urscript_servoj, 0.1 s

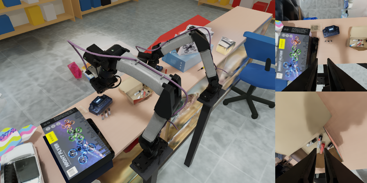R joints 39 117 86 -46 -4 82, 335 -29 64, 14 20 -97, -67 -70 -24, 18. L joints 12 75 90 -80 6 12, 273 352 294, 44 -1 -90, -2 -100 0, 23. Camera -289 714 857, 51 -55 -66, -73 -68 0
servoj([0.6720, 2.0354, 1.4975, -0.7954, -0.0648, 1.4347]) # right
rq_move(203) # right
servoj([0.2175, 1.3080, 1.5643, -1.3878, 0.1054, 0.2169]) # left
rq_move(189) # left

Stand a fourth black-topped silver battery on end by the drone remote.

servoj([0.6666, 2.0540, 1.4618, -0.7231, -0.0817, 1.4512]) # right
rq_move(204) # right
rq_move(191) # left
